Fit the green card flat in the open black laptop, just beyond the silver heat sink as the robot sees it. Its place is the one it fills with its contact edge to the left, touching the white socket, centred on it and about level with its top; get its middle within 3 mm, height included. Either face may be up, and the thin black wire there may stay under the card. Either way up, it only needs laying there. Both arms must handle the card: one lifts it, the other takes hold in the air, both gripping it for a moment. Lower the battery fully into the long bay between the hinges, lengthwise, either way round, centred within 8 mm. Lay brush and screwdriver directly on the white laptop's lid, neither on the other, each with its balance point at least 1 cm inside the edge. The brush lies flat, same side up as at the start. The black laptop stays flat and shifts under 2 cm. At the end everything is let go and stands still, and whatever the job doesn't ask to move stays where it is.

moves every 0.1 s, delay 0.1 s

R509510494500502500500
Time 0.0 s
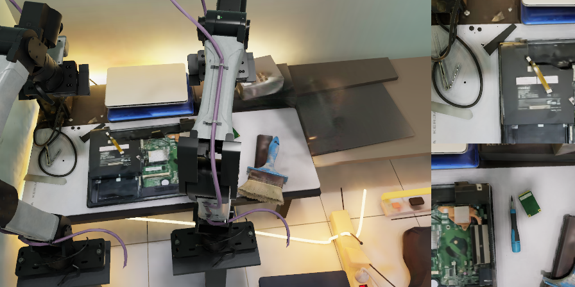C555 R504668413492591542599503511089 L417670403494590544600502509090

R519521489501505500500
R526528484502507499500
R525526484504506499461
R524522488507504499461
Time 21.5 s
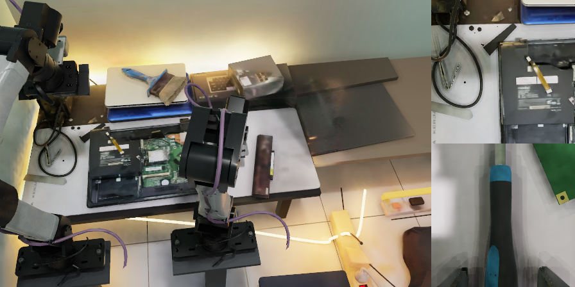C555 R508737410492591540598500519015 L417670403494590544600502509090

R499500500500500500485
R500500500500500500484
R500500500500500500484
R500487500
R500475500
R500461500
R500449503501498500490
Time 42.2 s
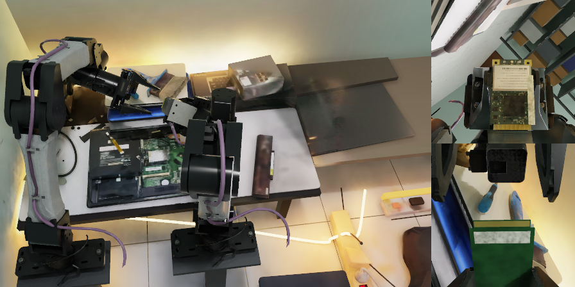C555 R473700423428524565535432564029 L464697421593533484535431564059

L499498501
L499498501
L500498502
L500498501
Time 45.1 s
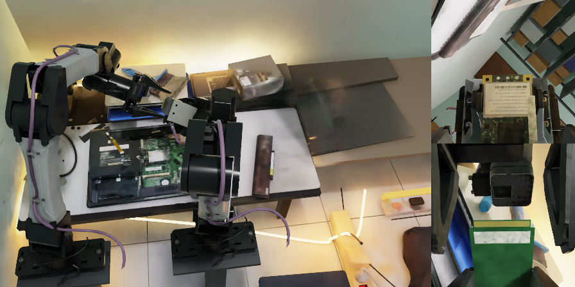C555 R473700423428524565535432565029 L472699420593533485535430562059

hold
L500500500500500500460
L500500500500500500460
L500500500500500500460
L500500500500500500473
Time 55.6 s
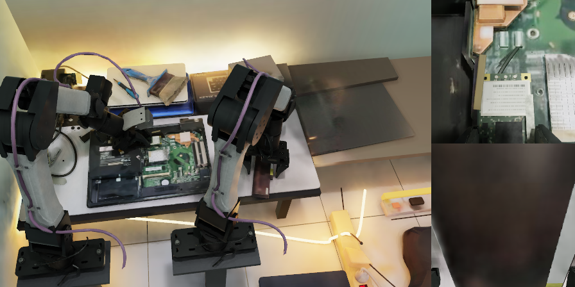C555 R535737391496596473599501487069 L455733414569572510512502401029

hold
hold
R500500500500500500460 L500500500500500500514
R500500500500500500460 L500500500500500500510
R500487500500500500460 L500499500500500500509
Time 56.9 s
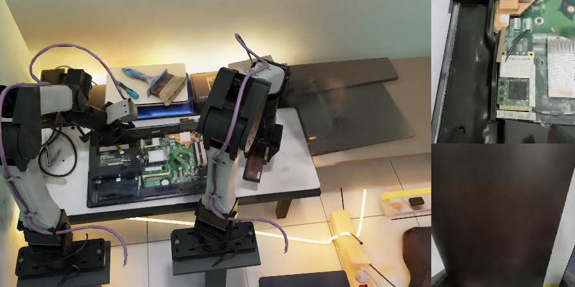C555 R528722394495596474597499475052 L445723414568571518520505402046

R468486513503520499490 L486475481496493493500
R469487515504521499490 L487476480496493493500
R466487517505521498490 L485473481496492492500
R460487520505523498490 L479465480497489491500
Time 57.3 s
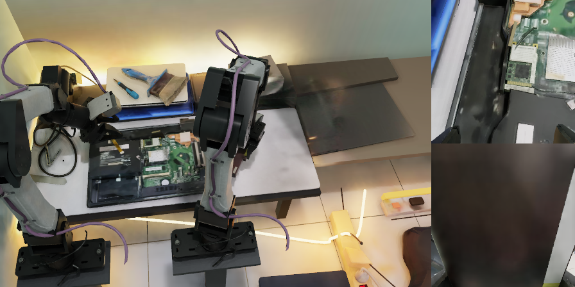C555 R517722397491596474592498460052 L438715412568568526530506405050

R468487518505518499490 L486471484498492492500
R469487521506520499490 L488472482497493492500
R468487524507521498490 L487472481496492491500
R461488528507522498490 L480466481497489491500
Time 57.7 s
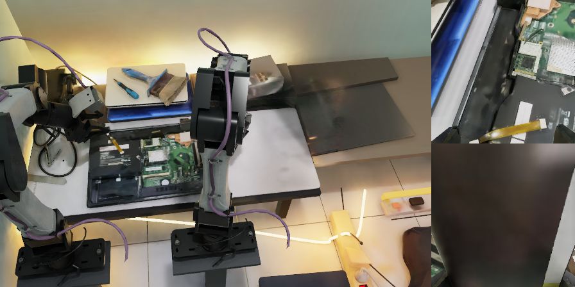C555 R505721401489596475583495445052 L429706409568565535542505409050

R468489523507517500490 L487470485499492492500
R469490523506519500490 L499478489499497493500
R467492524505521499490 L506486493499501494500
R460492528505523499490 L507488495499502496500
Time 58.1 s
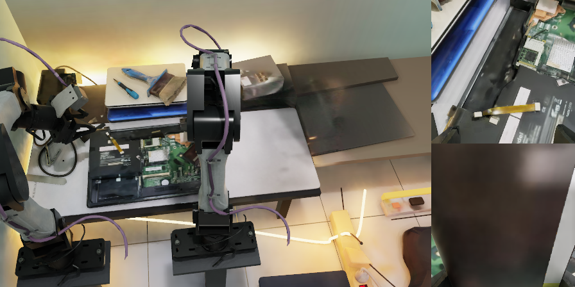C555 R496720404488597480576496435052 L424702406567563540550503413050

R468493524505517500490 L506488497500501496500
R468493524504519500490 L505488498501501497500
R466493524504520500490 L505491498501501497500
R459492528504522499490 L504493498
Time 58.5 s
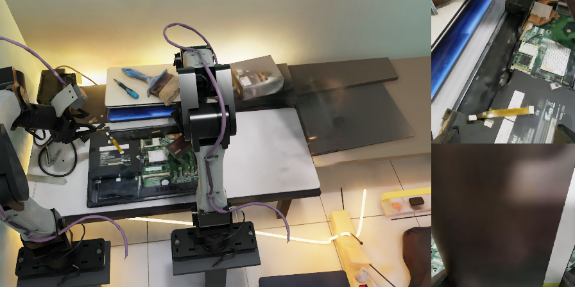C555 R485720409487598483566496425052 L425700406568562539549501413050

R467492523505517500490 L502495499
R467492523505519500490 L501497500
R466492523504520500490
R459493527504522500490
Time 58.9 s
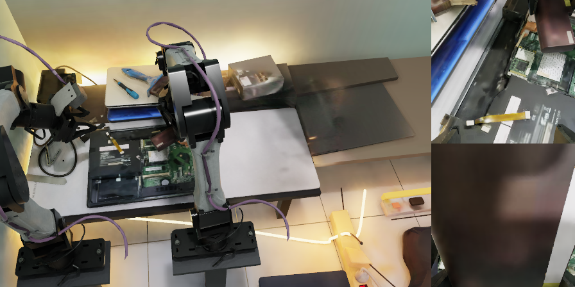C555 R474720413486598486555496416052 L426698405569560539549501413050

R467493523505517500490
R467492523505518500490
R465491523505520500490
R458491528505521500490
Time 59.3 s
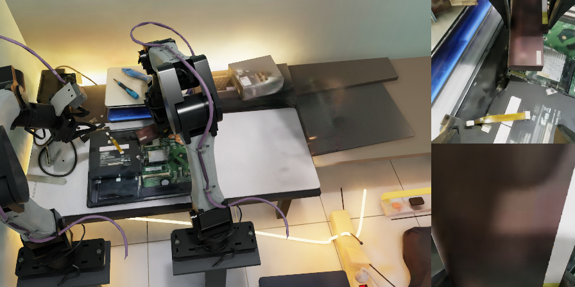C555 R463721418485598489540496408052 L426698405569560539549501413050

R467492522504516500490
R468494522504517500490
R469495522504519499490
R467495523504519499490
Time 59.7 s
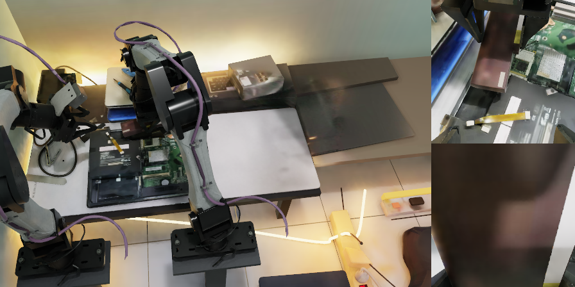C555 R453721422485599492529497404052 L426698405569560539549501413050

R474494518504514499490
R484500512504510500490
R494505510504507500490
R497510510504505500490
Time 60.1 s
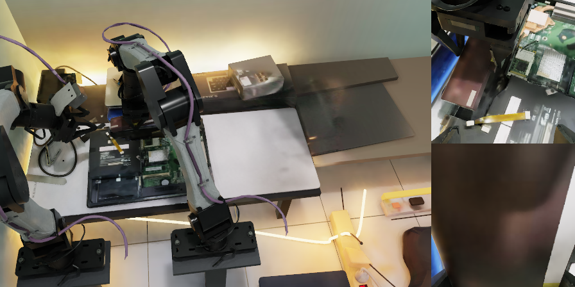C555 R445722425485599494518497402052 L426698405569560539549501413050

R498513509503504499490
R499510508503504499490
R498507508504503500490
R499504508504503500490
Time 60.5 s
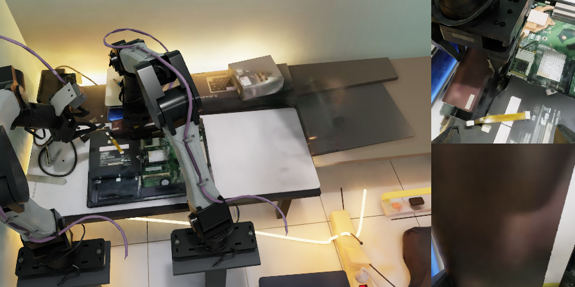C555 R445727425485599495516497401052 L426698405569560539549501413050

R499504508504502500490
R498504508504502500490
R499506508503502500490
R499505507503502500490
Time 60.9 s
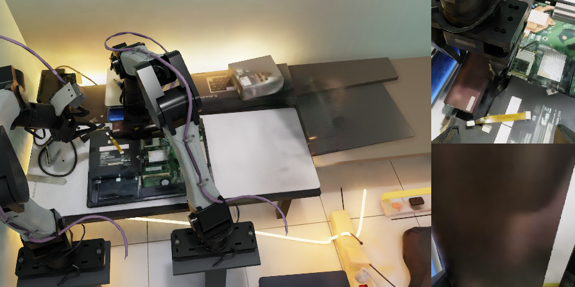C555 R445729425485599496515498401052 L426698405569560539549501413050

R499502507503502500490
R499500507503502500490
R499498507503502500490
R499497507503502500490
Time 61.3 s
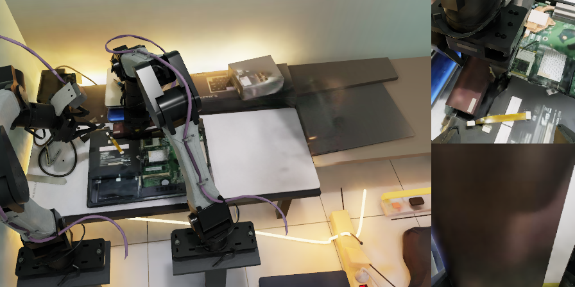C555 R445730425485599496515498401052 L426698405569560539549501413050

R499498506
R499498504
R499498503
R499497503
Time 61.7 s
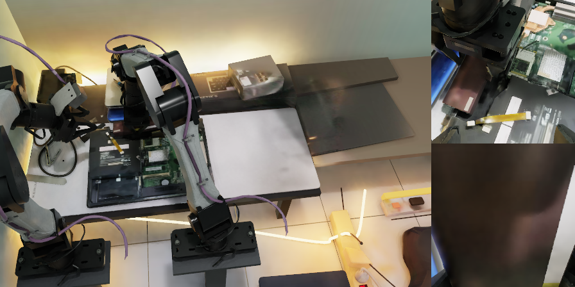C555 R445730426485599498514500401052 L426698405569560539549501413050

R499498502
R499498502
R499498501
R499498501
R499498501
R499498501
R499498501
R499498501
hold
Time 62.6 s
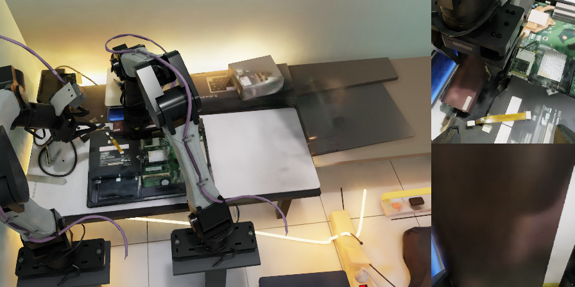C555 R445730427485599498513500401052 L426698405569560539549501413050

hold
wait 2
R497500497
R494501495
R492502493
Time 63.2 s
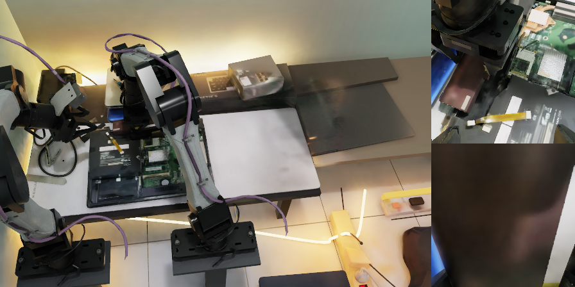C555 R444730427485599499513501401052 L426698405569560539549501413050

R491503492
R494506494
R498509497500500501490
R500511497499500504490
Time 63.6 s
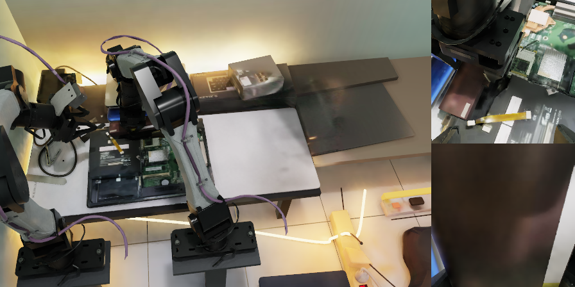C555 R443730426485599499514501401052 L426698405569560539549501413050

R500512496498500506490
R500512496498500509490
R499510497498500511490
R499509494498499510490
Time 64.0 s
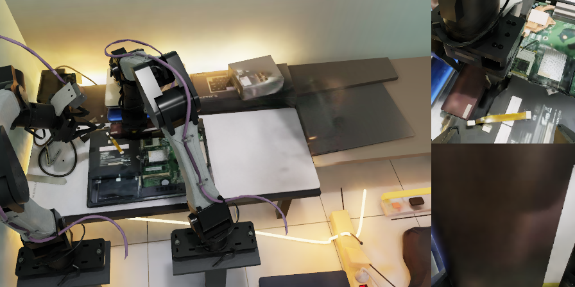C555 R443732426481598498513500401052 L426698405569560539549501413050

R500508494499498508490
R501506493500498505490
R502505491500498503490
R502504492
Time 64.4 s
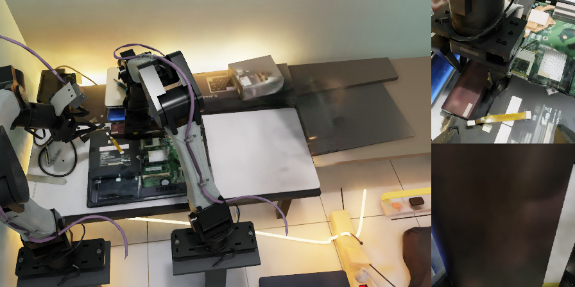C555 R443734426473596497512500401052 L426698405569560539549501413050

R502504492
R502504492
R502504492
R502504492
R502504492
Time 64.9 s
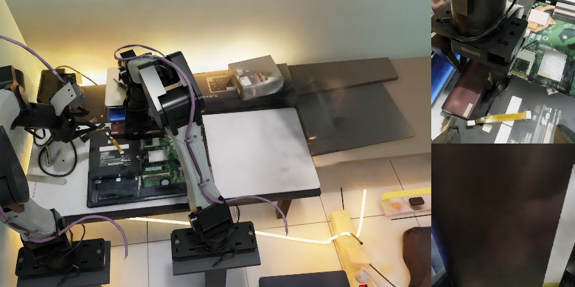C555 R443734425473596498512502401052 L426698405569560539549501413050

R502504493
R502504494
R501504494
R501504495
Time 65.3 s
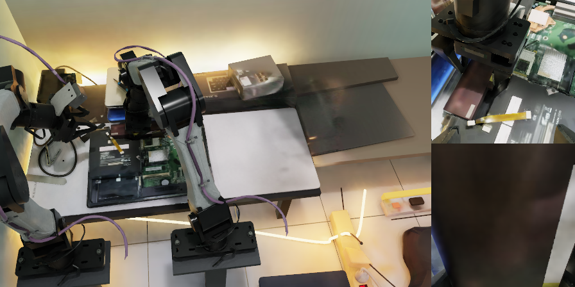C555 R443734425472596499514503401052 L426698405569560539549501413050

R501504495
R501504495
R501503495
R501503495
R501503495
R501503495
R501503495
R501503495
R501503495
R500502498498500499514
R500500500
R500500501498500499508
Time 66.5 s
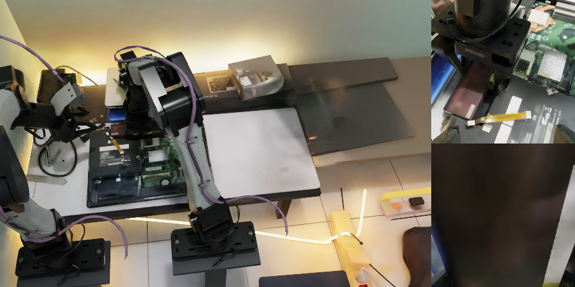C555 R443734425472596499514503401058 L426698405569560539549501413050

R500500502
R500500502
R500500504
R500500504
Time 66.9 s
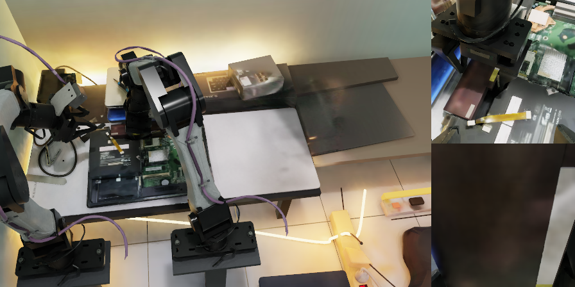C555 R443734424472596498514502401061 L426698405569560539549501413050

R500500504
R500489504
R501479504
R504469503
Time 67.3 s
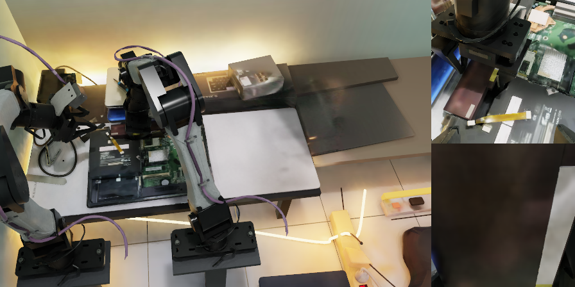C555 R443734424473596496514499401061 L426698405569560539549501413050

R506462503
R519451501503500501500
R531440499504501502500
R541432497505501502500
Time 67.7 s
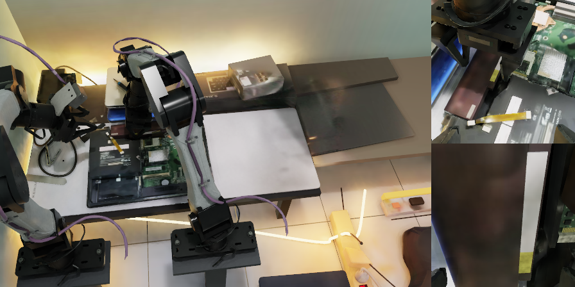C555 R446727423475596492514496401061 L426698405569560539549501413050

R542430497506500502500
R526448498506498502500
R512468499505497501500
R503483500504497501500
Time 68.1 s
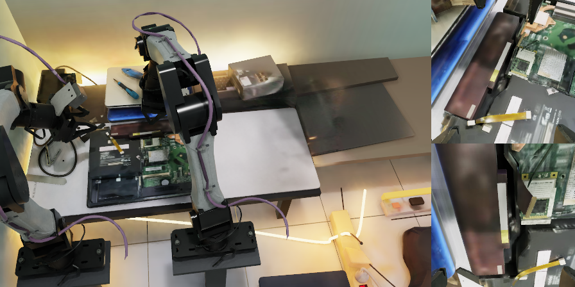C555 R458711422474596494512497401061 L426698405569560539549501413050

R499488503505498501500
R498488506506499502500
R498488508507500502500
R497488508507500502500
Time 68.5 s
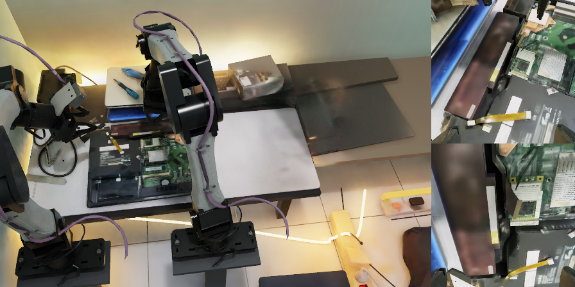C555 R459710420474596492513495401061 L426698405569560539549501413050

R498489507506500502500
R498492507505500501500
R499496505503500500500
R499500503
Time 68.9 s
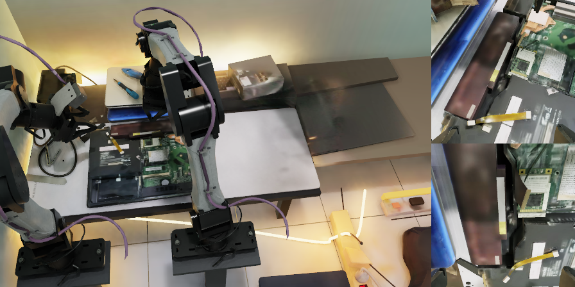C555 R459708422472596496513500401061 L426698405569560539549501413050

hold
hold
hold
hold
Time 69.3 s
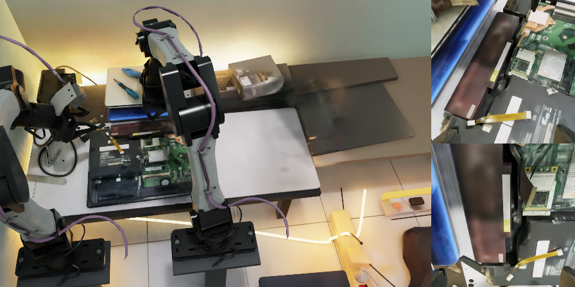C555 R458707422472596497514501401061 L426698405569560539549501413050

hold
hold
hold
hold
